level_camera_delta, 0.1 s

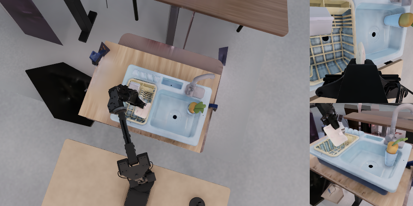R -55 1035 191, 51 84 -15, 80 -53 -28, 9. Camera 1180, 0 98 19, 100 0 0

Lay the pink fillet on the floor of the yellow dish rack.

R471531506499498499491
